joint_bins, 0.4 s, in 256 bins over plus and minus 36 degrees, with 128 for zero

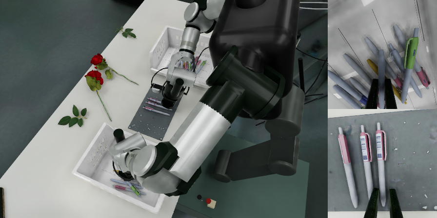R joints -66 -25 94 -86 -32 65 15, 250 -41 19, 20 -2 -98, -10 -99 0, 16. L joints -39 63 -62 -83 61 48 -100, 268 348 29, 0 1 -100, 45 89 0, 10. Camera 38 609 1007, 19 -52 -84, -94 -35 0

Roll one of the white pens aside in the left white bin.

128 128 128 128 128 128 128 43 128 128 128 128 127 129 126 0
